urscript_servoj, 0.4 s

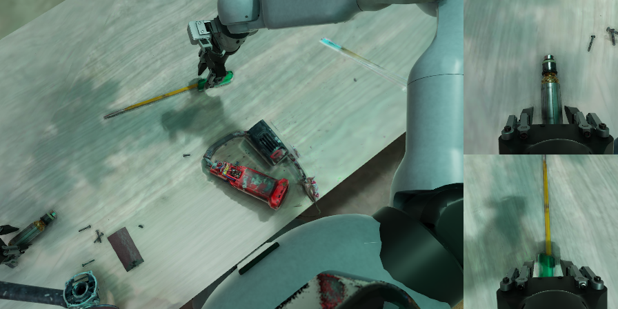R joints -146 -49 79 82 63 -24 -35, 523 -173 26, 10 33 -94, 95 -30 0, 44. L joints 127 41 -41 -79 -54 -6 37, 456 406 25, 3 -23 -97, -99 -14 0, 51. Camera 143 17 1011, 18 -13 -98, -60 -80 0
servoj([-2.5471, -0.8632, 1.3864, 1.4230, 1.1006, -0.4109, -0.6126]) # right
rq_move(131) # right
servoj([2.2105, 0.7195, -0.7177, -1.3796, -0.9491, -0.1006, 0.6498]) # left
rq_move(110) # left

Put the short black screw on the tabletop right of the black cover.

servoj([-2.4016, -0.8104, 1.4071, 1.6958, 1.2717, -0.6292, -0.4383]) # right
rq_move(137) # right
servoj([1.9211, 0.6458, -0.6190, -1.4948, -0.9055, -0.0971, 0.7916]) # left
rq_move(108) # left
